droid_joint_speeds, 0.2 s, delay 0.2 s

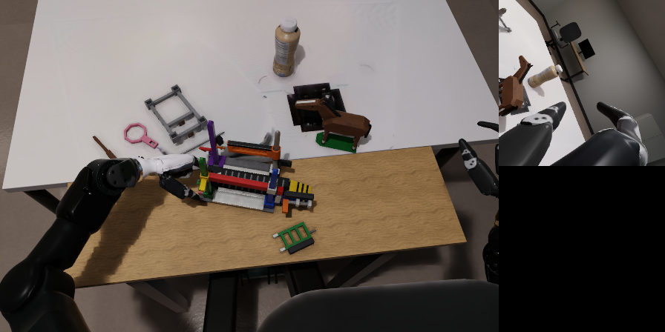R joints -5 -42 -8 -23 -10 4 -18, 426 -341 316, 85 52 -1, 25 -39 89, 34, tips -1 89 172, -2 142 179, -14 100 120, -32 100 120, -50 102 118. L joints -51 42 -47 23 -10 -5 -43, 463 145 80, -44 -59 -67, 87 -46 -17, 45, tips -2 93 167, -6 151 175, 7 102 116, 26 106 115, 44 111 111. Camera 117 64 872, 44 -3 -90, -8 -100 0

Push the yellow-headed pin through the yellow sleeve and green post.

[0.00, 0.00, 0.00, 0.00, 0.00, 0.00, 0.00, 0.61, 0.000, 0.000, 0.000, 0.000, 0.000, 0.000, 0.000, 0.000, 0.000, 0.000, 0.000, 0.000, 0.000, 0.000, 0.000, 0.00, -0.01, 0.00, 0.00, 0.00, 0.01, 0.00, 0.48, 0.000, 0.000, 0.000, 0.000, 0.000, 0.000, 0.000, 0.000, 0.000, 0.000, 0.000, 0.000, 0.000, 0.000, 0.000]
